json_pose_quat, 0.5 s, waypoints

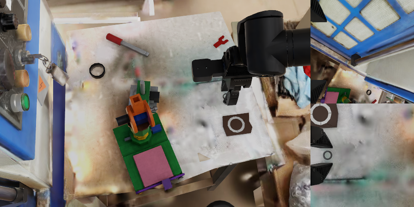R 326 -419 17, 0 0 -100, 77 -64 0, 31. L 265 234 528, 54 -9 -84, -16 -99 0, 108. Camera 169 35 1039, 26 -26 -93, -71 -71 0
{"right": {"position": [0.326, -0.419, 0.017], "rotation": [0.002, -0.906, -0.423, 0.001], "gripper": 0.031}, "left": {"position": [0.265, 0.234, 0.528], "rotation": [0.024, 0.956, -0.077, 0.282], "gripper": 0.108}}

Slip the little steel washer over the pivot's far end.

{"right": {"position": [0.325, -0.419, 0.013], "rotation": [0.003, -0.906, -0.422, 0.001], "gripper": 0.030}}
